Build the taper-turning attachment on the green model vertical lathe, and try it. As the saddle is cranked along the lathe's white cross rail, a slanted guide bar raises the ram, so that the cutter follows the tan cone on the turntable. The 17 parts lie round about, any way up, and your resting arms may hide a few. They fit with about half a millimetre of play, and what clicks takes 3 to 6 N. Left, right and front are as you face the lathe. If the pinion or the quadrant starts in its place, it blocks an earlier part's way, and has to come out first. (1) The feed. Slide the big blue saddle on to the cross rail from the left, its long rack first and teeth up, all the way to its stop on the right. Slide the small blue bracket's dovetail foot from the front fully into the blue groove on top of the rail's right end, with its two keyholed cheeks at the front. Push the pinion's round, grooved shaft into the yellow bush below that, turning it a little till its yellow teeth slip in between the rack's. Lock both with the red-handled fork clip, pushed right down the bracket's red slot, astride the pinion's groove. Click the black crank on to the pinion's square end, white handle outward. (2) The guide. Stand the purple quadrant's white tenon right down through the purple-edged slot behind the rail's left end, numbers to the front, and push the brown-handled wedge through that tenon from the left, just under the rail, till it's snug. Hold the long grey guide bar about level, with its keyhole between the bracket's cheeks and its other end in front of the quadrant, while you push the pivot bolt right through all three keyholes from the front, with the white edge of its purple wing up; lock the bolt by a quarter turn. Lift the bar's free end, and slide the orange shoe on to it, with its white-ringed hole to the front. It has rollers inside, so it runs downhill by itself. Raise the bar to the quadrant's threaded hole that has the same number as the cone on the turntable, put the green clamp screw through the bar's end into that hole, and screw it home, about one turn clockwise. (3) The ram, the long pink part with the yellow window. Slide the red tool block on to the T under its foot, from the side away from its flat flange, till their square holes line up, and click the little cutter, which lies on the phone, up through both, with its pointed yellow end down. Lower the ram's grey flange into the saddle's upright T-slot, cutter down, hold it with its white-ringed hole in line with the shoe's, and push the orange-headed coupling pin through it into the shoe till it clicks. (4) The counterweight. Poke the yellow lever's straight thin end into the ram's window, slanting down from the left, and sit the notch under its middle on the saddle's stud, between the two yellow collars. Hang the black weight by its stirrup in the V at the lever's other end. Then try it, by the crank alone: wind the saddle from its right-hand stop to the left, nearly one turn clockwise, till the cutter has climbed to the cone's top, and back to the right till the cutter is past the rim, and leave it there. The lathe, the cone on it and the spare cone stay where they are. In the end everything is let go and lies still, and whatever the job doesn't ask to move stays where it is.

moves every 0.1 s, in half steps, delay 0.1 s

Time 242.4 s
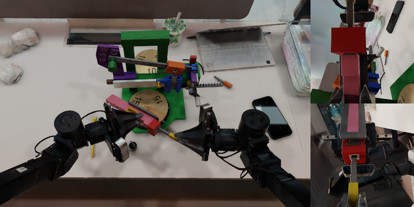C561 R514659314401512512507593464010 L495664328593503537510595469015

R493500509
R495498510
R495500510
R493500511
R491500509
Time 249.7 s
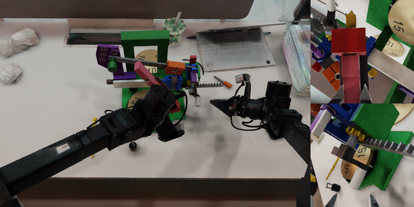C561 R549681355417532545554566552030 L510661346529559575418555489015

R597562576551492450500 L509442511521502575490
R589558570545490455500 L514456529516502557490
R583554565539490459500 L515468545513500545490
R572550555532490464500 L511480549510498533490
R565546548526492468500 L507486550510498527490
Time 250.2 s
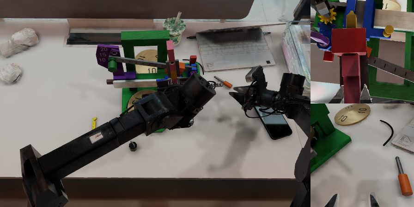C561 R572696374427541555565518573030 L517650354506555583401516496015

R555540536518494475500 L505492540507498520490
R548534529513494479500 L504498534507496514490
R537526520509496485500 L497508516505496512490
R531520514505498490500 L490516505503498512490
R518510507502500494500 L488508501503498508490
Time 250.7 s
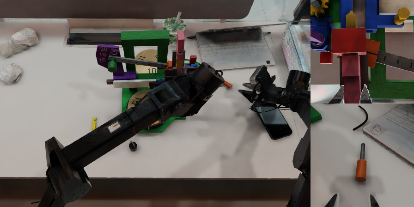C561 R581704381431545557564500577030 L519652360501554584400508496015

R508502501 L490494501
L490484501
L490484501
L490484499
L490484499
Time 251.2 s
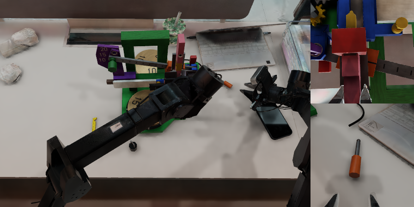C561 R583705381432546557564498577030 L519654360500554584400506497015

L492488501
L496494500
hold
hold
hold
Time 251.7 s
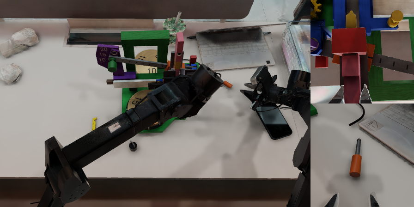C561 R583705381432546557564499577030 L518652361499553585400505496015

L500504500500502500490
L502510500500504500490
L502512502
L504510502
L504510502500504498490
L504512502
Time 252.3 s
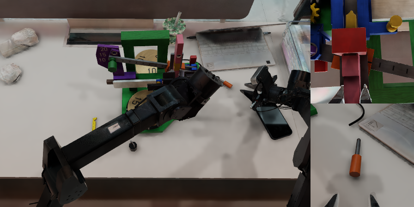C561 R583705381432546557564499577030 L518654360499552585400504497015

L504512504
L504512504
L504510504
L504508502
L504508502
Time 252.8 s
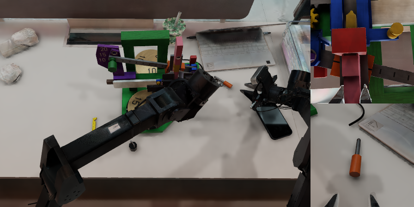C561 R583705381432546557564499577030 L518656361500552586400504497015

L504510500
L506512500
L506512500
L504516498496504498490
L504520498496504498490
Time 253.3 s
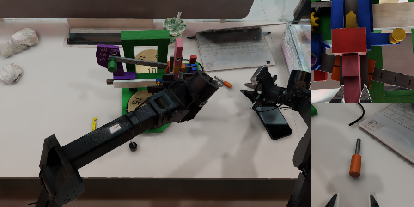C561 R583705381432546557564499577030 L518658361501552586400505498015

L504518498
L502518500
L502518500
L502518500
L502518500
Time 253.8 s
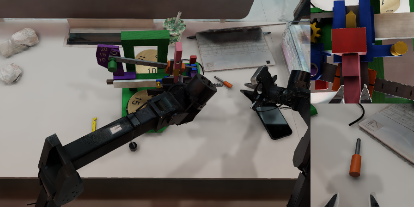C561 R583705381432546557564499577030 L518662361501552585400505498015

L502518500
L504518500
L504518500
L502520498
L504518498
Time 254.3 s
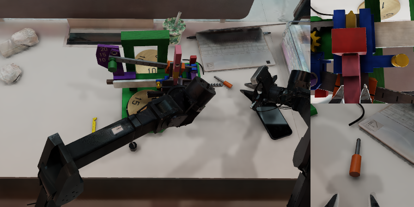C561 R583705381432546557564499577030 L518665361501552585400505498015

L504518500
L502520500
L502520500
L504520498
L504522498
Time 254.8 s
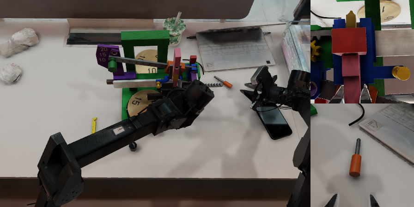C561 R583705381432546557564499577030 L518668361501552585400505498015

L504522498
L504522500
L504524500
L504524498
L504526498
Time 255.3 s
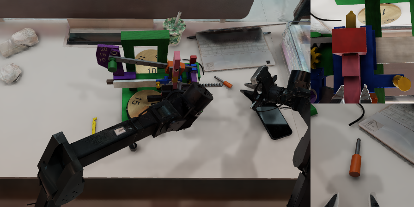C561 R583705381432546557564499577030 L518670361501552586400506498015

L504528500
L504528500
L504530498
L504532498
L504532500494502502490
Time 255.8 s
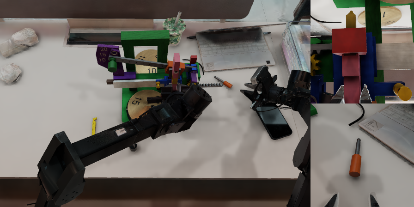C561 R583705381432546557564499577030 L518672361501551586400506498015

L504534500494502502490
L504538498494502502490
L504532498
L504530498
L504532498
